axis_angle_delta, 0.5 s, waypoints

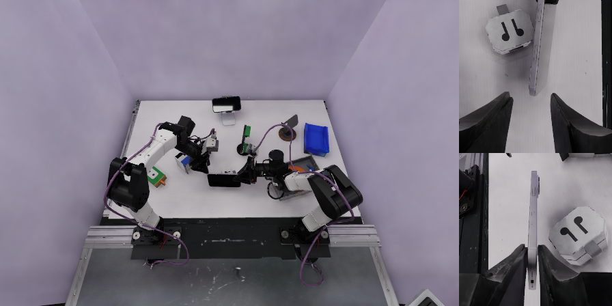R 222 -24 102, 10 98 -19, 87 -18 -47, 10. L 252 96 139, -18 -73 -65, -97 4 22, 37. Camera -173 11 951, 52 -1 -85, -1 -100 0

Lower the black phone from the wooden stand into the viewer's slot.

right position: -0.3 0.3 0.2; rotation: 0.47 -0.43 0.77 3.7; gripper: 0.0
left position: -0.8 -1.5 0.0; rotation: -0.30 -0.14 -0.94 17.7; gripper: 3.8
